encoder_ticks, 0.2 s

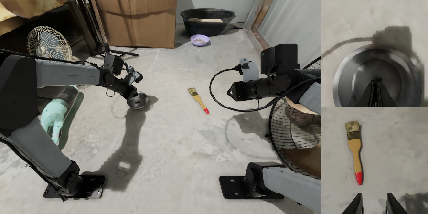R joints 2 60 51 -39 -5 -6, 299 -283 181, 66 12 -74, 18 -98 1, 26. L joints -18 101 64 -19 15 22, 400 136 75, 43 -41 -80, -70 -72 -1, 6. Camera -80 -1 545, 64 1 -77, 1 -100 -1
2073,2729,2624,1604,1988,1977,26,1849,3201,2777,1829,2218,2299,6

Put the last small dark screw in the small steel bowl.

2073,2729,2624,1604,1988,1977,26,1848,3211,2767,1841,2215,2295,0
